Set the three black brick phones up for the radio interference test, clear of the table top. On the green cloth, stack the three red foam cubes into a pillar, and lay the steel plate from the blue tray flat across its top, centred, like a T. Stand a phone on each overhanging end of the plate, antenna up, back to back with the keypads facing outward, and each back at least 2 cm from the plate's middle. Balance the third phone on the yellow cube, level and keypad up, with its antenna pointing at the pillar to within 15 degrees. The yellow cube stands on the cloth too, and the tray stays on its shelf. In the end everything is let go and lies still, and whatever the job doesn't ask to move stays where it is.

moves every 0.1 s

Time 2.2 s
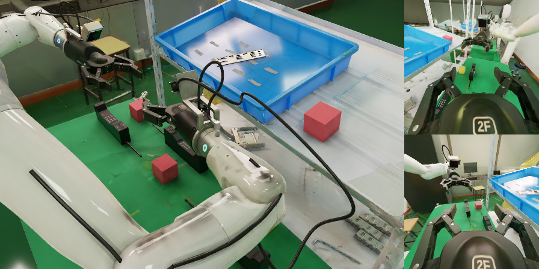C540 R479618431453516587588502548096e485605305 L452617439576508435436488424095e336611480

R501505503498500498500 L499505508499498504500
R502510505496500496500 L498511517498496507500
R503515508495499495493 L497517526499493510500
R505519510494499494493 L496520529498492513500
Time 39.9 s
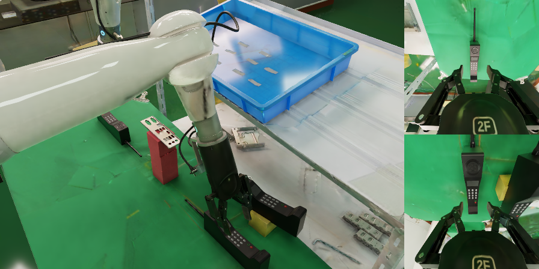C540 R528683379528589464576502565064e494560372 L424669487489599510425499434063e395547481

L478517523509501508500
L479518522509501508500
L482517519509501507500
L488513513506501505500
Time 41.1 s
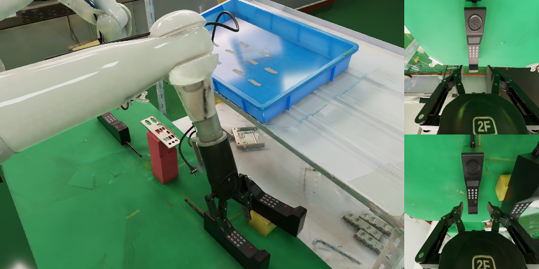C540 R528683379528589464576502565064e494560372 L411682500472590534424500435063e408558476

L496507503502500502500
L497505503
L498503501
hold
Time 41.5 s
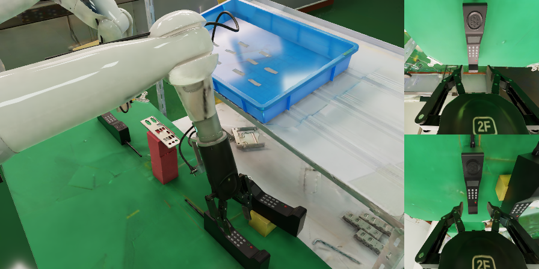C540 R528683379528589464576502565064e494560372 L410684501471589535424500435063e409560476

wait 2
R500507498 L501510501
R499514495 L502518501500501500500
R498522493 L503526501
R499526494 L503531501
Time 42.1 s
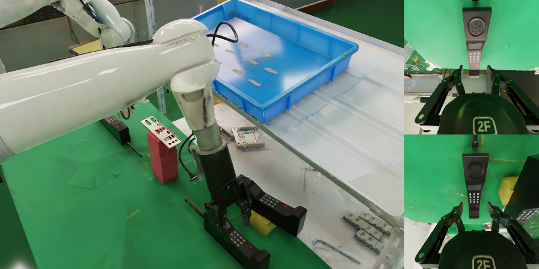C540 R527689377528589464576502565064e494564371 L410691502471589535423500436063e410566476

R499527497 L502532500501501499500
R500525499e501527500 L501531499e499532502
R500521501e500525500 L501525499e497530503
R500517500 L500520500
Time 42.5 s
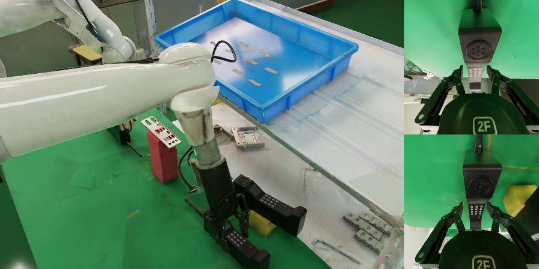C540 R527699376528589464576502565064e495572371 L410702502472589537423502436063e410576476

R501509500500500500460 L500511501500500500461
R500504502500500500460 L501506499499500500461
R500501502500500500470 L502502499499500500472
R500501502500500500487 L501501498500500500488
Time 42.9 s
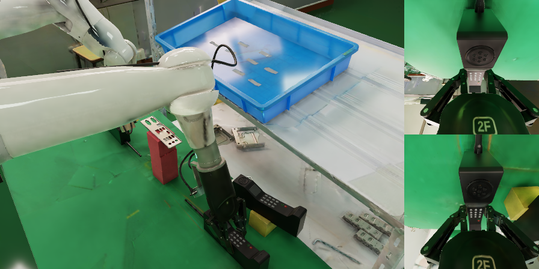C540 R527700376528589464576502565037e494574372 L410704503471589536423501436037e410578476

R500501502500500500487 L501501498500500500488
R500501502500500500487 L501501498499500500488
R500492502 L501492498
R500483502 L501483498
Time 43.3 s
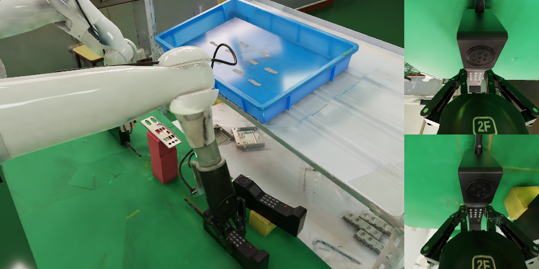C540 R527699376528589463576503565037e495573371 L410703502471589536423500436037e409577477

R499470504503500503490e507480483 L502470499497500497490e485478513
R498463506505500505490e510473474 L503463499494499495490e475470519
R496462510510501508490 L505462500490498492490
R492464514513501511490 L507465497487498490490
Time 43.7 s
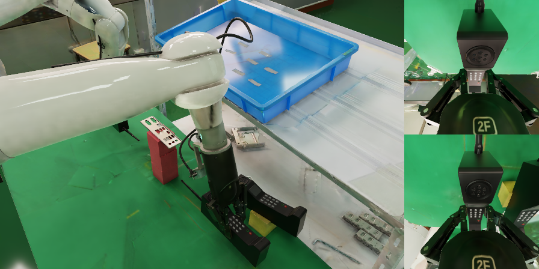C540 R525686379519594472575504566037e498563362 L412689501478594525423499437037e400566483

R496479509509502507490 L504480498491497493490
R499492504503502502490 L503493499497498497490
R499499502 L501500498
R500499502 L502499499
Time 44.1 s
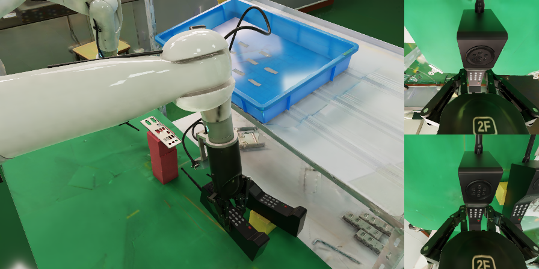C540 R524682381515596477576504565037e499560355 L412685500481596520424499435037e394562486

L502499499
L502499499
hold
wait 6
R497492505504500502490 L502492499496500497490
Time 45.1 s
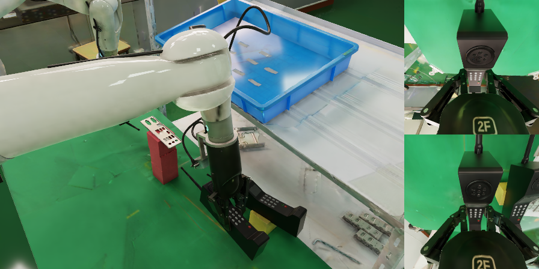C540 R524682381514596478576504565037e499559354 L413685500482597519423499436037e392561487

R494483509508500505490 L505483497493500494490
R491474514512501509490 L508474495490498490490
R488471517514501510490 L510470491487498488490
R487469521515502510490 L513468488486498486490
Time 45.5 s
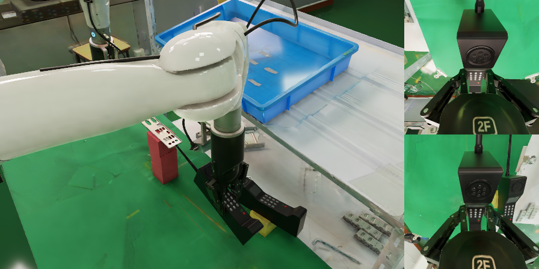C540 R519672388502600494575502566037e500555343 L417674496496600504423499436037e379556490

R485469522515502511490e498488472 L515468485487498486490e463486505
R484469524515502511490e497490477 L518468481487498487490e471487502
R484469525514502510490 L521468480487498487490
R482470525514502510490 L521470478487498487490
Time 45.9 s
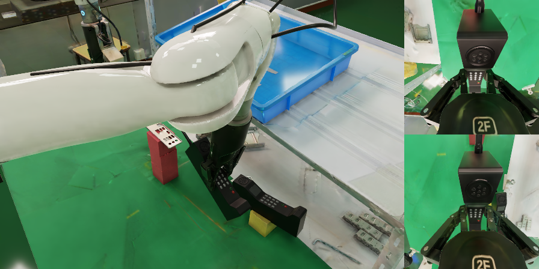C540 R512660397487598514576501566037e500552334 L425661488515598486424502435037e367553492

R482471526514502510490 L522470477487498488490
R483473525513501510490 L522472477488499489490
R482474525513501510490 L523473477488499489490
R482476524513501510490 L521475478488499489490
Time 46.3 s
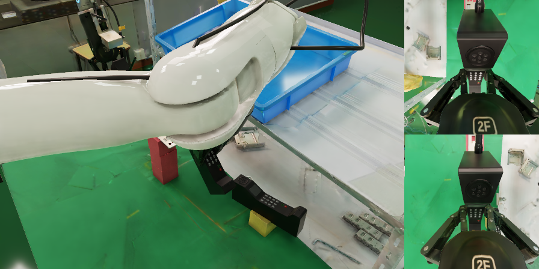C540 R505649408474591532576499565037e499554329 L434649479530590470425503434037e362554492

R482476524513501510490 L521476477488499489490e491500500
R483477524512502510490e499503493 L520478477488499490490e493500500
R483477524512501510490e500503495 L521478480489498491490
R485479524512501510490 L521480480489499491490
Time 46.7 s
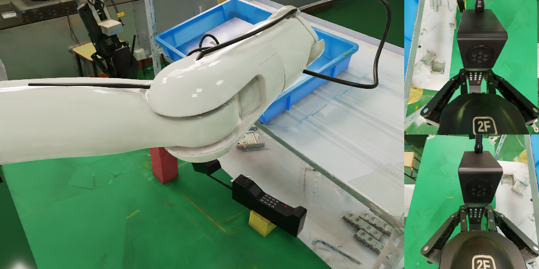C540 R497640418462580547576498564037e500557326 L442639470542580457426503433037e360555493

R484480523511501510490 L520481478488500491490
R483482522511501510490 L520483478487500491490
R483483523512500511490 L519484478487500491490
R491491514508501507490 L512491487492500495490
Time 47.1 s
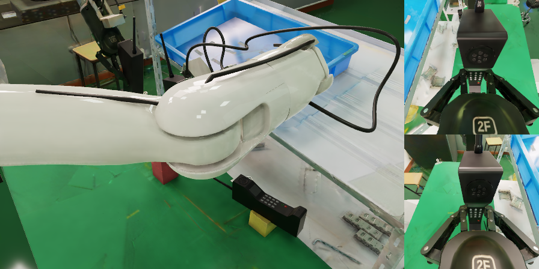C540 R491634427452566558577499564037e501563326 L449632462551566445426501433037e360561494

R491494513507500506490 L511494489492500495490
R490493515508500507490 L513495486491500494490
R490495514507500508490 L512496485491500494490e503511501
R493496509505500505490 L509497492495500496490
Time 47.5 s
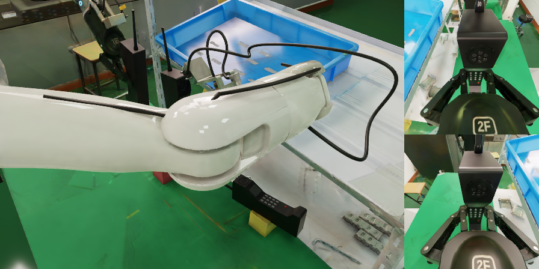C540 R487632432447556564577499564037e501569327 L453629457555556438425500434037e361565494

R494498508504500505490 L508500495495499497490
R495499508505500505490e501508505 L508501494494500496490
R494501507505500505490 L507502494494500497490
R495501506504500504490 L506501493495500497490
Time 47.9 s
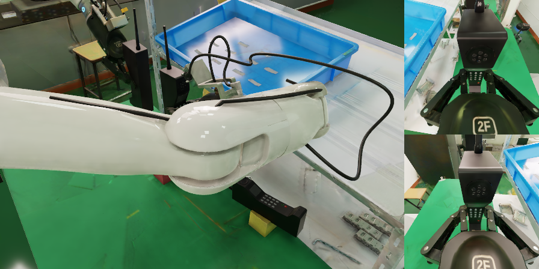C540 R485632435444548567576499564037e501572329 L456629455557549434425498434037e363569495

R495501506503500504490 L506500493495501497490
R495499507504500504490 L506501495495500497490
R495500506504500504490 L506501493496500497490
R497500504502500502490 L504500495497500498490
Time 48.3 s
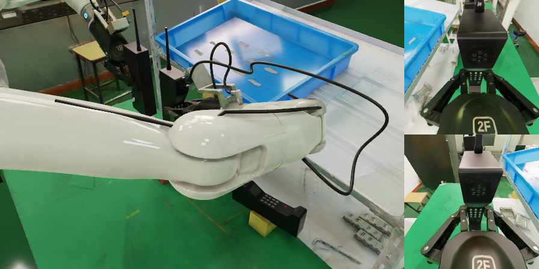C540 R483633437442543569576500565037e501576331 L458629453558543431424498435037e365573495

R498499502 L502500499
R499498501
R500498501
R501498501
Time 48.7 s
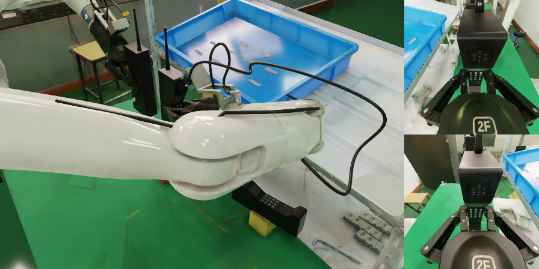C540 R483632437441542569576500565037e501577331 L458629453559542431425497434037e365574495

R501498501
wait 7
R498503499 L501504500
R497507498 L502508499
R497512497 L503512498
R497514497 L503513497
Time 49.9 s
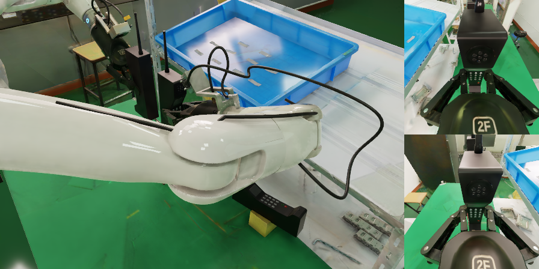C540 R482635437441542569576500565037e501578330 L459633452559542431425498434037e365576494

R497512498 L502512497
R498510499 L501510499
R499508499 L501508500
R500508499 L500507500
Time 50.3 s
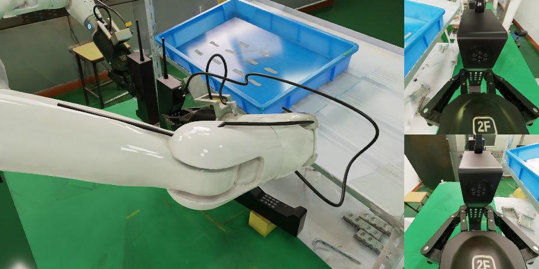C540 R481638436441542569576500565037e501580329 L459637452559542431425498434037e366578494

R500505500500500501540 L500503499500500500540
R499504500500500501540 L500501499500500500540
R499503499500500500536 L500501500500500500537
R500503499499500500517 L500502501500500501517
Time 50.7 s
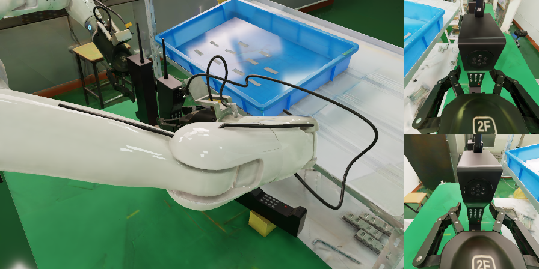C540 R481639437441541570576500565077e501581330 L459637452559541431425498434078e366578494

R500503498499500500506 L499502501500500501505
R500503498 L498502499
R500504498 L498502500
R500504498 L498502500
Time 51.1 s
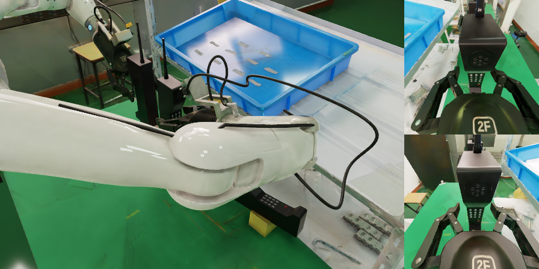C540 R482638437441541570576500564080e501581330 L459637451559541431425498434081e366578494

R500504498 L499502501
R499504498 L499502501
R499504498 L499502501
R504499493496500498500 L494498505504500503500
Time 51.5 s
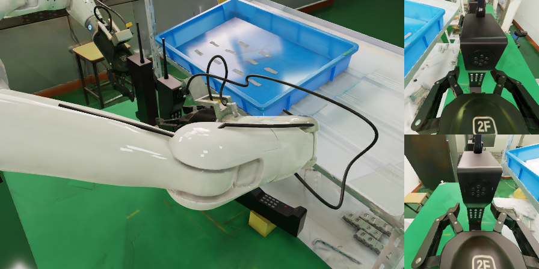C540 R481638436441542569576501565080e501579329 L459637452559542431425497434081e366577494

R508495488493500495500 L490494510507500506500
R514489483491500492500 L486488518511500509500
R516489479489500490500 L482487521514500511500
R519486476487500489500 L481484523516501512500
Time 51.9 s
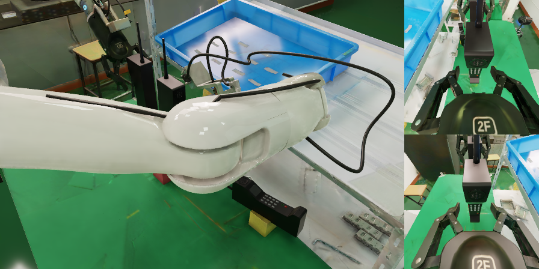C540 R487633430447557563577501564080e501567327 L454631458553559439425497433081e365564494

R519486475486500489500 L480484524516501513500e511450490
R519485475487499489500 L480484524516501513500
R518485475487499489500 L479483524516500513500
R512492485491500493500e495472509 L487491515510500508500
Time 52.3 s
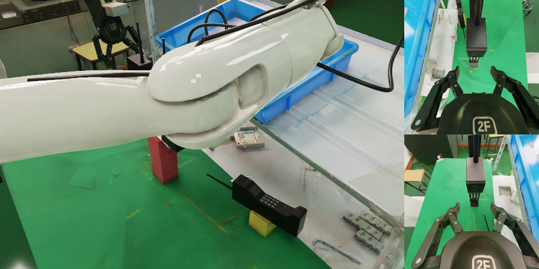C540 R494626421456573552577501564080e499553329 L447625466541577452425498433081e369547489

R504500494497499497500e497487504 L495498506504501503500
R501504497 L496503503
R502502499 L497503502
R502502499 L497503502
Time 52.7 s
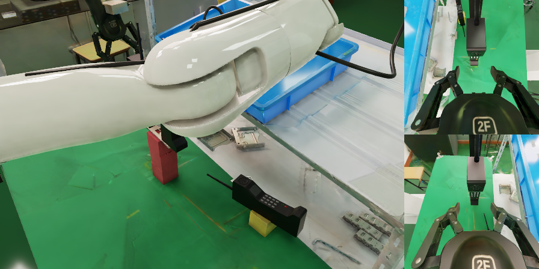C540 R494625420456574551576501565080e499550330 L447625466540579453425499434081e371545489

R502503498 L497503502
R501503498 L497503502
R501503498 L497503503
R501503498 L498503503
R501503498 L498503502
R501503498 L497503501
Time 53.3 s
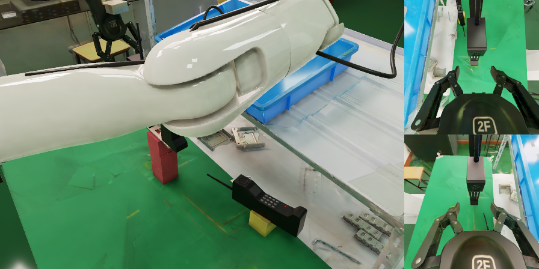C540 R495625420457574551576500565080e499550330 L447625466540579453425499434081e371545489

R501503498 L497503502
R501503498 L498503503
R501503498 L498502503
R500503498 L498503503
R500503498 L498503503
R500503499 L497503502
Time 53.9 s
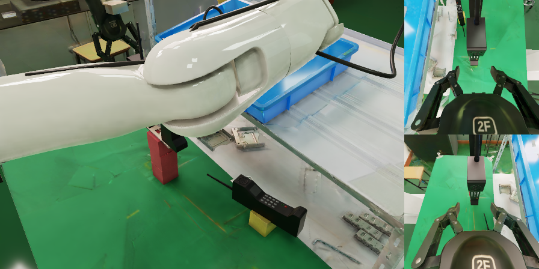C540 R494626420456575551576501565080e499550330 L447625466540579453425498434081e371545489

R501502499 L497503502
R501502498 L498502503
R501502498 L498502504
R501502499 L498502503
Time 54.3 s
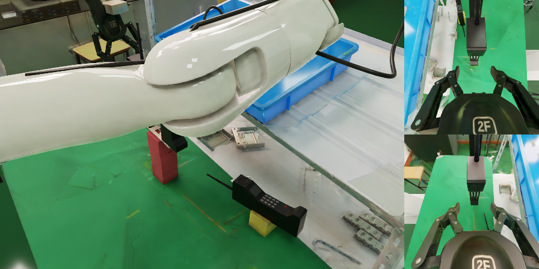C540 R494626420457574551576501565080e499550330 L447625466540579453425498434081e371545489

R501502499 L497503502
R501503499 L497503502
R501503499 L498502502
R501502498 L498502503
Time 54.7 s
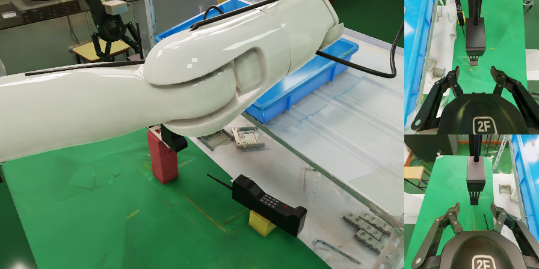C540 R495626420457575551576501565080e499550330 L446625466539579453425498434081e371545489

R501502498 L498502503
R501502499 L498502503
R501503499 L498502503
R500503499 L498502503
R500503498 L499501503
R500502498 L500501502
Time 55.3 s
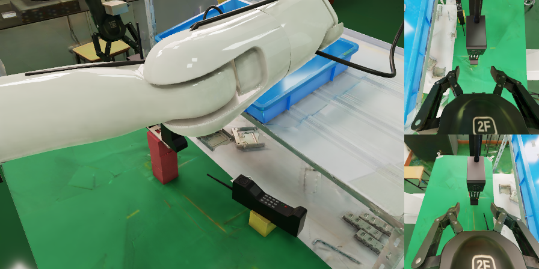C540 R494626420457575551576500565080e499550330 L446625467539579453425498434081e371545489

R501502498
R501502498
R501502498
R501502498
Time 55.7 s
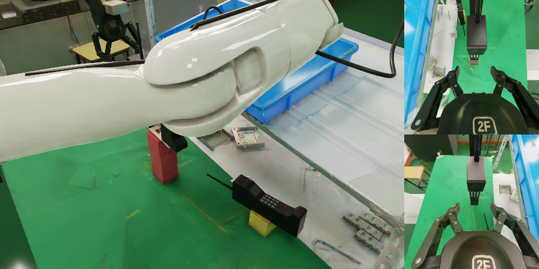C540 R494626420456575550576501565080e499550330 L446625467539579453425498434081e371545489

R501502498
